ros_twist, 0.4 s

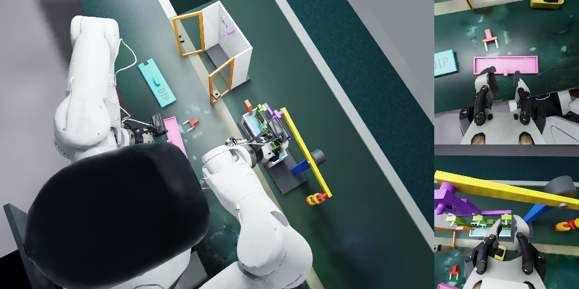R 473 55 250, 88 5 -48, 5 -100 0, 19. L 146 277 64, 70 -11 -70, -15 -99 0, 34. Camera 187 -75 1213, 10 21 -97, 90 -45 0

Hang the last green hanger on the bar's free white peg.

right_twist: {linear: {x: 0.000, y: -0.002, z: -0.002}, angular: {x: 0.00, y: 0.00, z: 0.00}}
right_gripper: {position: 0.037}
left_twist: {linear: {x: 0.000, y: 0.000, z: 0.000}, angular: {x: 0.00, y: 0.00, z: 0.00}}
left_gripper: {position: 0.036}
